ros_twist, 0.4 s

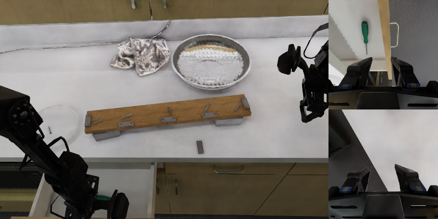R 375 -438 135, -1 0 -100, 87 -49 -1, 62. L 229 228 4, 13 25 -96, -96 28 -5, 50. Camera -6 -18 715, 61 -3 -79, -13 -99 -6

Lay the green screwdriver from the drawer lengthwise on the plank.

right_twist: {linear: {x: 0.000, y: 0.000, z: 0.000}, angular: {x: 0.00, y: 0.00, z: 0.00}}
right_gripper: {position: 0.063}
left_twist: {linear: {x: 0.108, y: -0.033, z: -0.054}, angular: {x: -0.05, y: 0.17, z: -0.21}}
left_gripper: {position: 0.057}
